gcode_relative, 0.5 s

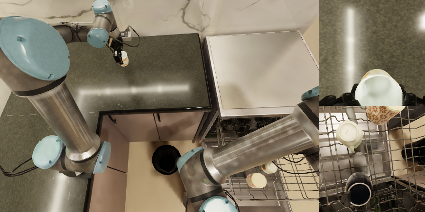R 447 -604 667, -4 27 -96, -20 94 27, 88. L 578 319 939, 0 0 -100, -94 -34 0, 66. Camera 33 -155 1662, 40 21 -89, 33 -94 -7

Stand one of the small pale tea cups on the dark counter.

T1 G91 G1 X6.1 Y-4.8 Z-7.3 A-1.5 B-0.4 C1.8 S87.6
T2 G91 G1 X0.0 Y0.0 Z0.0 A0.0 B0.0 C0.0 S25.6
